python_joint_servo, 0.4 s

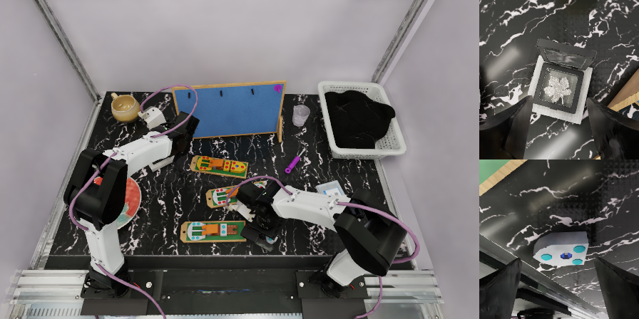R joints 50 92 49 -48 0 -11, 141 -149 24, 0 -1 -100, 87 -49 1, 81. L joints -25 112 78 -32 -55 -60, 433 240 100, 56 65 -52, 75 -66 -2, 60. Camera -124 -21 889, 54 -2 -84, 0 -100 2
right.servo_j([0.871, 1.607, 0.854, -0.837, 0.000, -0.190])
right.gripper.move(0.081)
left.servo_j([-0.430, 1.954, 1.364, -0.555, -0.963, -1.041])
left.gripper.move(0.060)

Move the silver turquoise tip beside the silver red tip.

right.servo_j([0.873, 1.643, 0.845, -0.791, 0.000, -0.196])
left.servo_j([-0.430, 1.954, 1.364, -0.555, -0.961, -1.041])
